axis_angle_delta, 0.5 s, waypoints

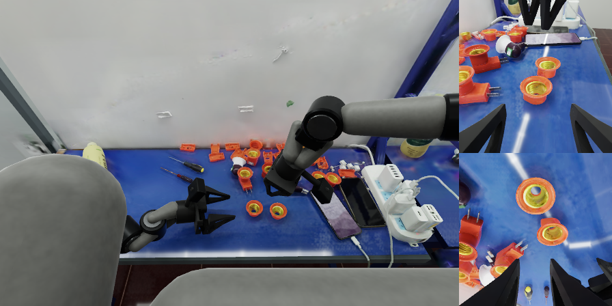R 403 -53 107, 12 20 -97, -87 50 0, 28. L 379 62 55, 21 -96 -17, -98 -21 -1, 59. Base. Camera 66 60 586, 69 0 -72, 0 -100 0

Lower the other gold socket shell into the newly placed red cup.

done
